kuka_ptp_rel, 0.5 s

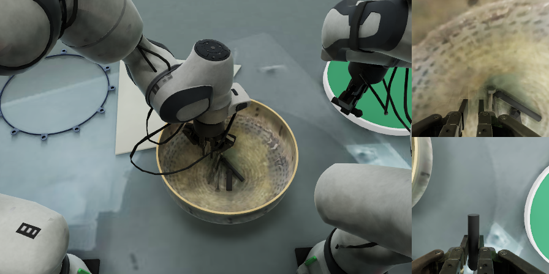R joints -17 -32 7 -163 4 131 -58, 326 -367 195, 0 0 -100, 70 -71 0, 16. L joints -17 16 -29 -142 17 154 -38, 314 -39 47, -1 0 -100, -38 -93 0, 18. Camera -225 -5 887, 57 -3 -82, -5 -100 0

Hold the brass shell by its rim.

R: PTP_REL {A1 -0.26, A2 0.12, A3 0.27, A4 0.04, A5 0.17, A6 0.09, A7 -0.20}
R: GRIP(0.4)
L: PTP_REL {A1 3.69, A2 -12.43, A3 -4.55, A4 -2.22, A5 -14.21, A6 -7.94, A7 10.93}
L: GRIP(44.2)
